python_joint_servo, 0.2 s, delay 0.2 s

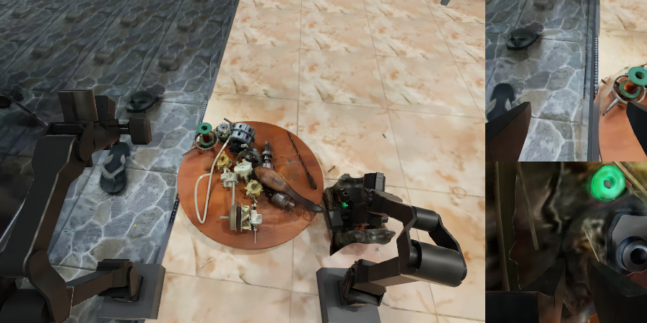R joints -14 86 30 -23 -4 -23, 226 -356 -26, 20 3 -98, 15 -99 0, 16. L joints 1 69 74 -43 1 0, 352 313 295, 79 0 -62, 1 -100 1, 69. Camera -100 -8 823, 55 1 -84, 2 -100 0
right.servo_j([-0.253, 1.502, 0.517, -0.400, -0.072, -0.397])
right.gripper.move(0.016)
left.servo_j([0.016, 1.199, 1.288, -0.754, 0.013, -0.007])
left.gripper.move(0.069)

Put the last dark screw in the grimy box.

right.servo_j([-0.251, 1.481, 0.523, -0.425, -0.072, -0.395])
left.gripper.move(0.070)
